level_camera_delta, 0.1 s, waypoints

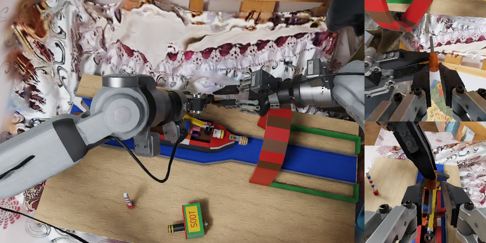R 77 852 431, -88 46 15, 13 -6 99, 24. L 57 843 430, 54 69 47, -84 44 32, 12. Camera 1290, 0 92 40, 100 0 0

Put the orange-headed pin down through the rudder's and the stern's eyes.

R512497498500500500501 L500500499501500501488
